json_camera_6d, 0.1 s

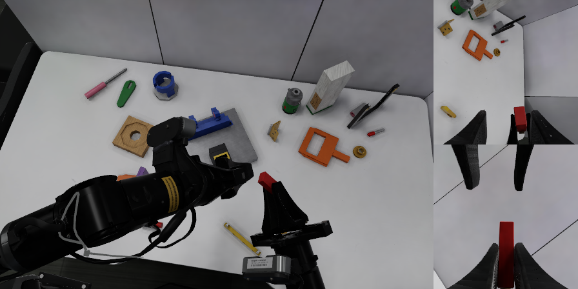R 92 77 536, -29 -94 17, 64 -32 -70, 12. L 29 44 510, 71 -12 70, 67 -19 -72, 35. Camera 870, 0 -38 -92
{"right": {"position": [0.092, 0.077, 0.536], "rotation": [-0.714, 0.097, -0.694, 0.637, -0.320, -0.701], "gripper": 0.012}, "left": {"position": [0.029, 0.044, 0.510], "rotation": [-0.223, -0.973, 0.052, 0.672, -0.192, -0.715], "gripper": 0.035}}

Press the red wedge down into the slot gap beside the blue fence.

{"right": {"position": [0.092, 0.077, 0.536], "rotation": [-0.715, 0.098, -0.692, 0.636, -0.320, -0.702], "gripper": 0.000}, "left": {"position": [0.040, 0.046, 0.509], "rotation": [-0.269, -0.954, 0.132, 0.644, -0.280, -0.712], "gripper": 0.035}}
